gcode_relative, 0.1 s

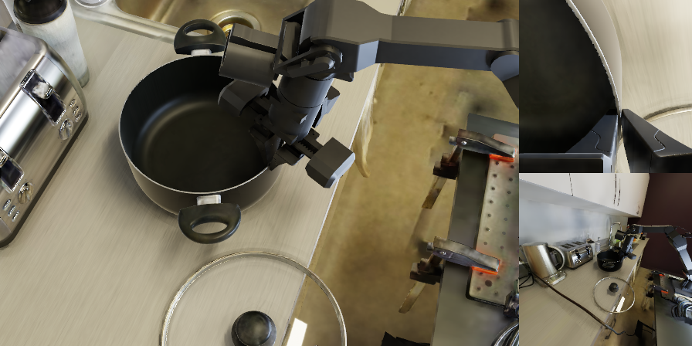R 470 123 109, 18 18 -97, -94 33 -12, 2. Camera 334 542 830, 17 -47 -86, -94 -34 0

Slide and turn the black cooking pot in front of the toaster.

G91 G1 X-0.2 Y6.9 Z-0.1 A0.9 B0.3 C-2.2 S0.0
